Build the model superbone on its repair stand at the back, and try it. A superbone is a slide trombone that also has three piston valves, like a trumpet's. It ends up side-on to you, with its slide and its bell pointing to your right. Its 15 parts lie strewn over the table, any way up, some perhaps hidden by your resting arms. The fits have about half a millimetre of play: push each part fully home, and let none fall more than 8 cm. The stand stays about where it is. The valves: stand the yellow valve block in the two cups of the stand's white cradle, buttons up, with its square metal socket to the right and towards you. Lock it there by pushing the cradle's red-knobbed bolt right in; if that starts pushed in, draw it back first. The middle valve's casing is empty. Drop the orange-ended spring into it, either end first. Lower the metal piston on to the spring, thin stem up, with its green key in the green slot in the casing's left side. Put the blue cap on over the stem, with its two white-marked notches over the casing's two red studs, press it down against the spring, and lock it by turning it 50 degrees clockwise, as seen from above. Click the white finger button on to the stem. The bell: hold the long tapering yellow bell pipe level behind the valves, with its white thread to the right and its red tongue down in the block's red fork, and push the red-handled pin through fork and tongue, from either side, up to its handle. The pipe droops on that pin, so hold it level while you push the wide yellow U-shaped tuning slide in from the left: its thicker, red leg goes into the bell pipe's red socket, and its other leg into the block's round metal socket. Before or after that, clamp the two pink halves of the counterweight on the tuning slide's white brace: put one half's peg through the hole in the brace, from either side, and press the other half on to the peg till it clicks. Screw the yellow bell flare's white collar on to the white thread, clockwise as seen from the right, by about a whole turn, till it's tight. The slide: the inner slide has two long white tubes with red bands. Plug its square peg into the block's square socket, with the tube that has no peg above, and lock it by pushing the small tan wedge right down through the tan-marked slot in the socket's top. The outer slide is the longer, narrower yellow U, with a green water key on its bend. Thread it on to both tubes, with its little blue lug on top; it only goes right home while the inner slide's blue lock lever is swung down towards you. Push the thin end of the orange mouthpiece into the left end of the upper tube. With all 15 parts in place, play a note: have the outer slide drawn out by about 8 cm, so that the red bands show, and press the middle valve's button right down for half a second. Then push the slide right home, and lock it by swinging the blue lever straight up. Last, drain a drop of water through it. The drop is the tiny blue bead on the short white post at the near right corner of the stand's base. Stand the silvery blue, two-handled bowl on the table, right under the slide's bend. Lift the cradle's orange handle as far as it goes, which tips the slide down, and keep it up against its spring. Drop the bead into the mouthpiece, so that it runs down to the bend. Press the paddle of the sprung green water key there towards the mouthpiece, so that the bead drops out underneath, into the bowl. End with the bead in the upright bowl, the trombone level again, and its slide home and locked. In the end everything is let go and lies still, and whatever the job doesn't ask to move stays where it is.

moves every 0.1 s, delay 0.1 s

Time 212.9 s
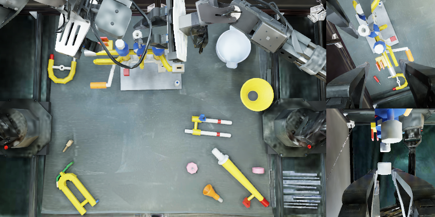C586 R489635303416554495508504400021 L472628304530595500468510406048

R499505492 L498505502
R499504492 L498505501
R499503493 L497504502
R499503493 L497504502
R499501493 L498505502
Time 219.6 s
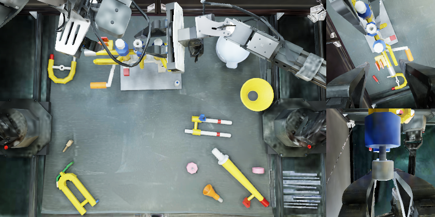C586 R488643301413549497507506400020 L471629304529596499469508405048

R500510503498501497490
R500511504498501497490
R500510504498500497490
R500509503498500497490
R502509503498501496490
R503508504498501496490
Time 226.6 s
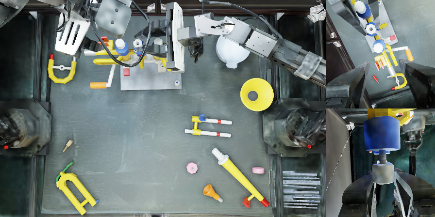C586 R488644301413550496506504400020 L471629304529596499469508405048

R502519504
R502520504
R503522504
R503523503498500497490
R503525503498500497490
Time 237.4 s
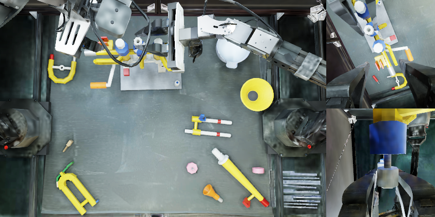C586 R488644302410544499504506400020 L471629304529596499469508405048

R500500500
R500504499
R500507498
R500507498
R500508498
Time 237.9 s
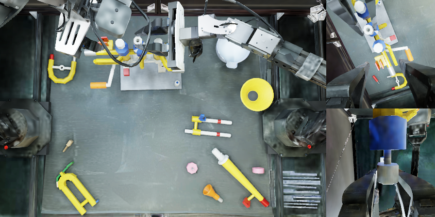C586 R488642302410543499504506400020 L471629304529596499469508405048

R500508498
R500509498499499497490
R500511498499499497490
R501511498499499497490
R501512498499498496490
R501512498498498496490
R502512498498499495490
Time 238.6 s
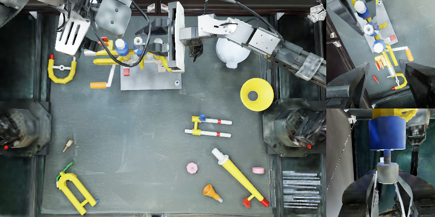C586 R488643302411545498505505400020 L471629304529596499469508405048

R501512499498499495490
R500512497499499495490
R500511497499499496490
R500512496499499497490
R502511497499499497490
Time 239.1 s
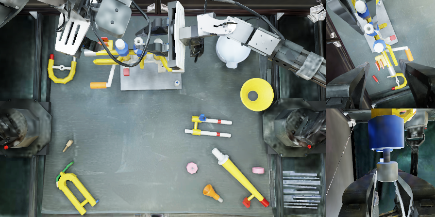C586 R489643302412547498505504400020 L471629304529596499469508405048

R503511498
R501511497
R499512496
R498511497
R498513499
R498512499
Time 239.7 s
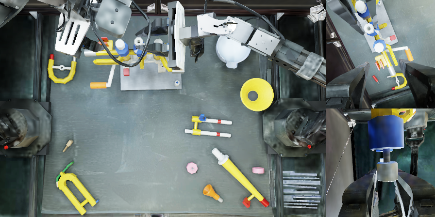C586 R489643302412547498505504400020 L471629304529596499469508405048

R499512500
R501511500
R502511499
R503511497
R503511496
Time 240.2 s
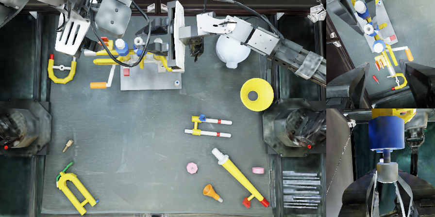C586 R489643302412547497505503400020 L471629304529596499469508405048

R501512496
R500513498
R500516497
R500518497
R500521497499498498490
R501523497499498497490
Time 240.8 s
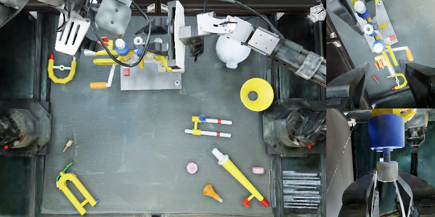C586 R488642302411546497505504400020 L471629304529596499469508405048

R501523497498499497490
R501523496498499497490
R501525496498499496490
R501525497498499496490
R501526497499499496490
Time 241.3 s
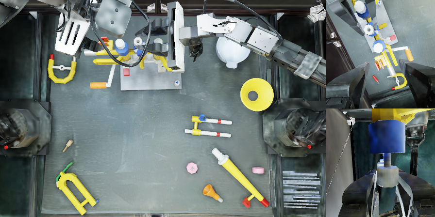C586 R488644302411545497505504400020 L471629304529596499469508405048

R501528497499499496490
R502531497498499495490
R502532497498499494490
R502531496498499494490
R502532496498499494490
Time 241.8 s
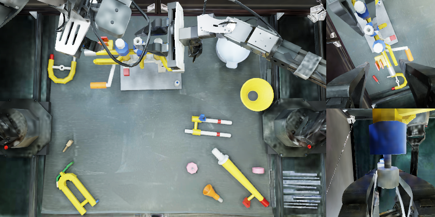C586 R488644302410544498505504400020 L471629304529596499469508405048

R502531496498499494490
R502531496498498494490
R502532496498498494490
R502532496498499493490
R502532496498499493490
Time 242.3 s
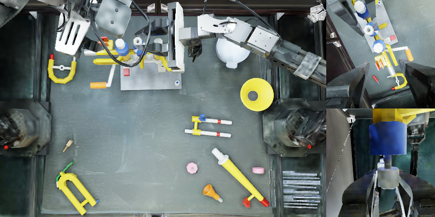C586 R488644302410543498505505400020 L471629304529596499469508405048

R502532496498499493490
R502528496499498494490
R501525496499499494490
R501523497499499495490
R501520497499499496490
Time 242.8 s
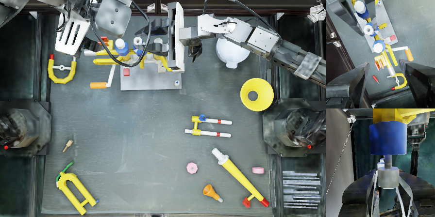C586 R488644303410543498504505400020 L471629304529596499469508405048

R501518497499499496490
R501515497499499496490
R501512497499499497490
R500513498499499497490
R501514498499499496490
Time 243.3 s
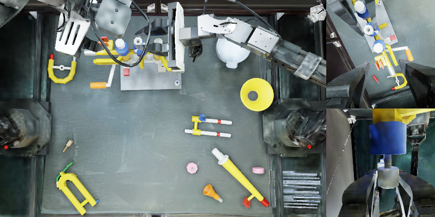C586 R488644302410544498504504400020 L471629304529596499469508405048

R502516498499499496490
R502516497499498495490
R502516497499498495490
R501515495499498495490
R500516493499499495490
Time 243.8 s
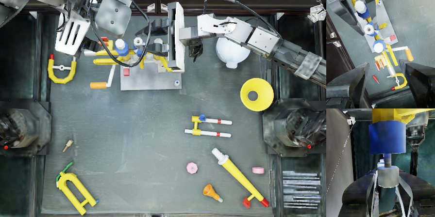C586 R488644302411545497505504400020 L471629304529596499469508405048

R501516494499499495490
R502516494499499496490
R503516496499498496490
R505515496499498496490
R503515496499499496490
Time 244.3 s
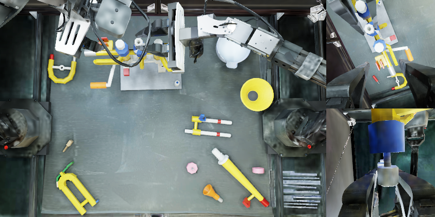C586 R489644302411546497505504400020 L471629304529596499469508405048

R499517495499499496490
R497516496499499497490
R497517498499499497490
R498516499499498497490
R499516500499498497490
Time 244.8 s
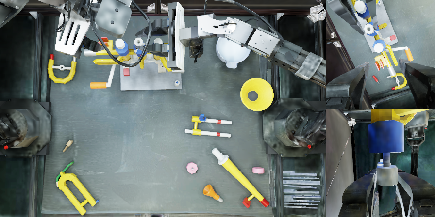C586 R489644302411546498504504400020 L471629304529596499469508405048

R501516499499498497490
R503515498499499497490
R503515496499499496490
R504517494499499496490
R502517495499499497490
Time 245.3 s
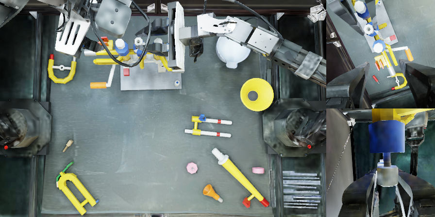C586 R489644302411546497505504400020 L471629304529596499469508405048

R500517496499499497490
R499519496499499497490
R500521497499499496490
R500523496499498496490
R500525496499498496490
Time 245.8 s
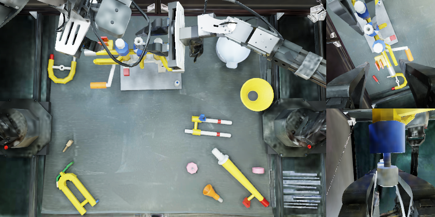C586 R489644302411545498505504400020 L471629304529596499469508405048

R501526496498499496490
R501528496498499496490
R501530496498499495490
R501530496498499495490
R501532496498498495490
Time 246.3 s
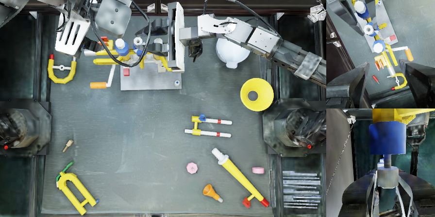C586 R488644302410544498505505400020 L471629304529596499469508405048

R502535496498498494490
R502535495498499494490
R502535496498499493490
R502535496498498493490
R502535495497498493490
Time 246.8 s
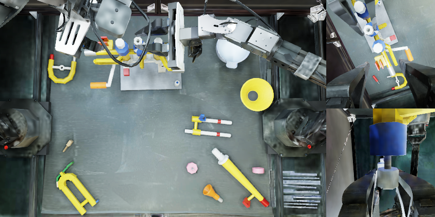C586 R488644303409542498504505400020 L471629304529596499469508405048

R502535495498498493490
R502535496498499493490
R502535496498499493490
R502535496497498493490
R502535495497498493490
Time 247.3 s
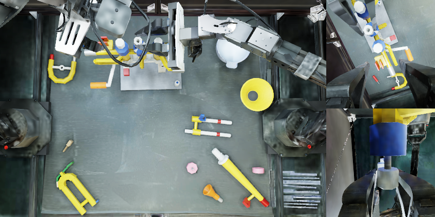C586 R488644303409542498504505400020 L471629304529596499469508405048

R502535495498498493490
R502535495498498493490
R502535496498499493490
R502532497498499493490
R502529496498499493490
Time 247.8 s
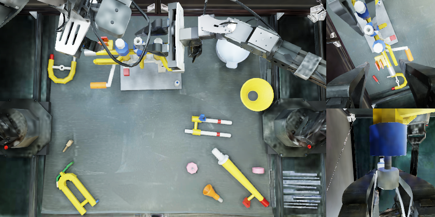C586 R488644303409542498504505400020 L471629304529596499469508405048

R501526495498498494490
R501524496499498494490
R501523496499498494490
R501520497499499495490
R501518497499499496490
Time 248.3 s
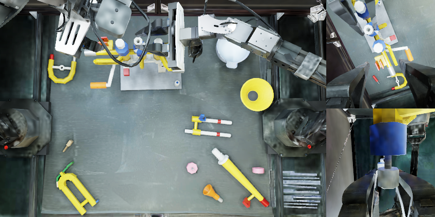C586 R488644302410543498505505400020 L471629304529596499469508405048

R500516497499498496490
R500500500500500500490
hold
R500502499
R500505498
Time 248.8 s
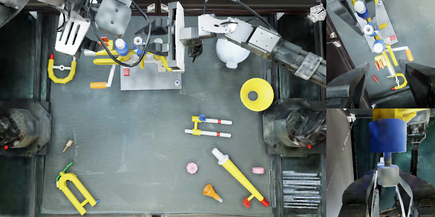C586 R488643302409542498504505400020 L471629304529596499469508405048

R500505498
R499506498
R499506498
R499503498
R500500498
R500498497
R500497498
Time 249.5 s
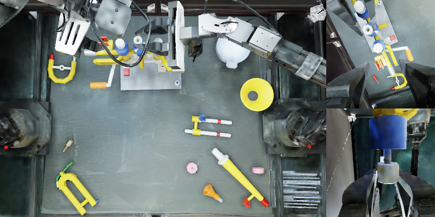C586 R488642303409542498504505400020 L471629304529596499469508405048

R500497497500498498490
R500497497
R500499496500498497490
R501500497499499497490
R501501497
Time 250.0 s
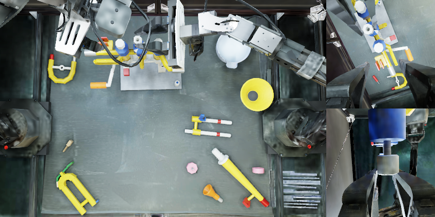C586 R488640302411545497506504400020 L471629304529596499469508405048

R501500497
R501500497500499498490
R501499497
R500500497
R500500497
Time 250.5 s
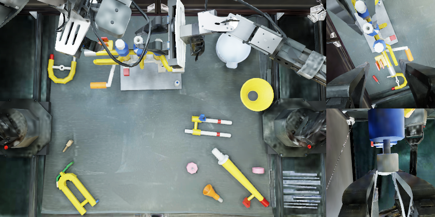C586 R489640302412547496506503400020 L471629304529596499469508405048

R500500497
R500500497
R500500498
R500500497
R500500497
R500500497
R500500497
R500500497
R500500497
R500500498
R500500498
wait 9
R500501498
R500502496501500501490
R500504496
R499507497
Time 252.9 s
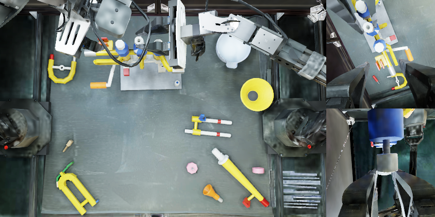C586 R489640302411546497505504400020 L471629304529596499469508405048

R499510498
R499512498
R499513498
R499515498
R499517498
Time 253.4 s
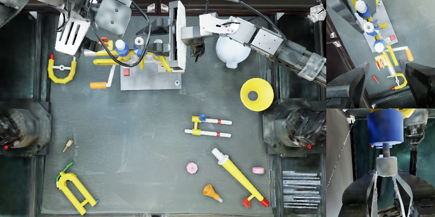C586 R489641302410545498505505400020 L471629304529596499469508405048

R499519498
R498520499
R498520499
R499522498
R499523498
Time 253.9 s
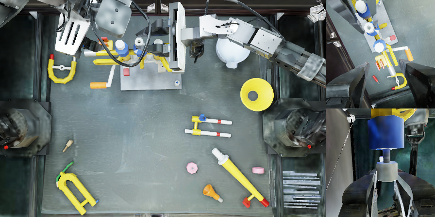C586 R489642302410543498505505400020 L471629304529596499469508405048

R498525499
R498525499
R499526499499499497490
R499527498499499497490
R499525499499499497490
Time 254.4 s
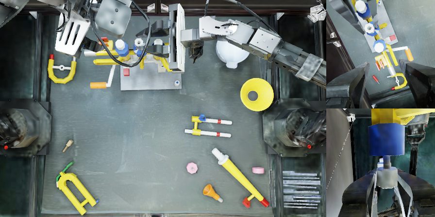C586 R489644302409541498505506400020 L471629304529596499469508405048

R500500500500500500490
hold
R500504499
R499506501
R499507501
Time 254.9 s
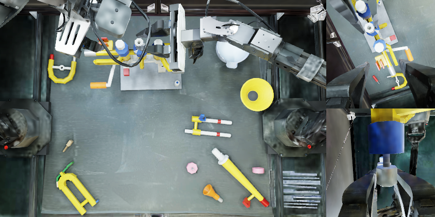C586 R489643302409541498504506400020 L471629304529596499469508405048

R499507500
R499507500499499496490
R499507499499499495490
R499507500500499495490
R498514500501500496490
R498519501501501496490
R498521501500501497490
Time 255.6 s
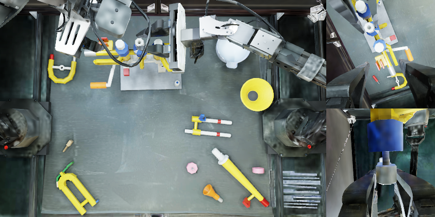C586 R489643302410544499503506400020 L471629304529596499469508405048

R499523499499501496490
R499525498499501496490
R499527498498501496490
R499528498498501495490
R500529498498500495490
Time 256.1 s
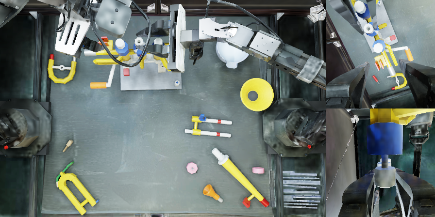C586 R489643302410543502500505400020 L471629304529596499469508405048

R499529496498498495490
R499529496497496496490
R499529496497493497490
R499529498497492498490
R498529499498493497490
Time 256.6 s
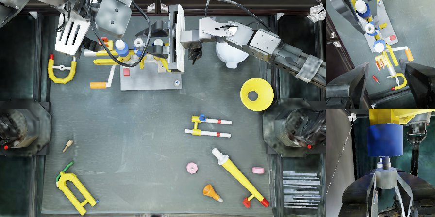C586 R489643301409541498504505400020 L471629304529596499469508405048

R498530500500494497490
R499529501501497495490
R499529501500501493490
R499530500499503492490
R499529498499502492490
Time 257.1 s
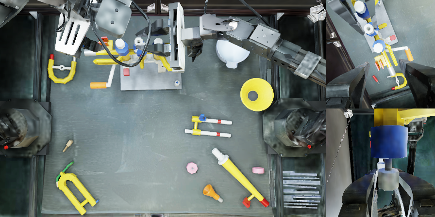C586 R489643302408539497506506400020 L471629304529596499469508405048

R500530498499500493490
R500530497499499494490
R500530497498499494490
R499530497498499494490
R499530497498499494490
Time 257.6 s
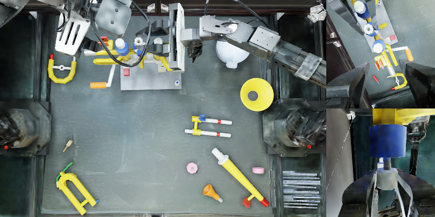C586 R489643302408540498505506400020 L471629304529596499469508405048

R499530497499499494490
R499530497499499494490
R500530497498499494490
R500530497498499494490
R500519498499499495490
R500509499499499496490
R499499500500499497490
R498490501500499498490
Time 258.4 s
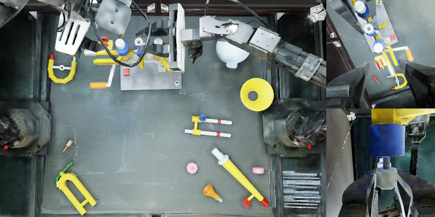C586 R489643302409542498505505400020 L471629304529596499469508405048

R501485502503499500490
R503482501505499500490
R507484501510499500490
R509485500514499500490
R513486499519499500490
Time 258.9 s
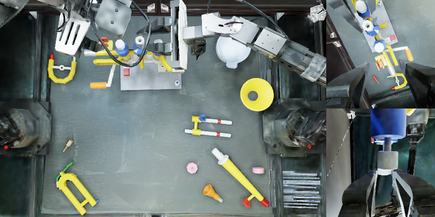C586 R491637302409542500506514401020 L471629304529596499469508405048

R515491497520499499490
R517492495522499499490
R517491494522499499490
R517489495522500499490
R517487496522500499490
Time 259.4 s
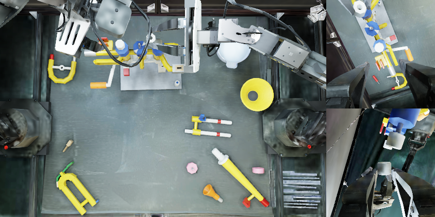C586 R497633300409541512507542409020 L471629304529596499469508405048

R516484498523501499490
R515485500523502499490
R514487501523502499490 L507500487494503496500
R513488502523503499490 L514500474489506493500
R513488501522503499490 L518498464485508490500
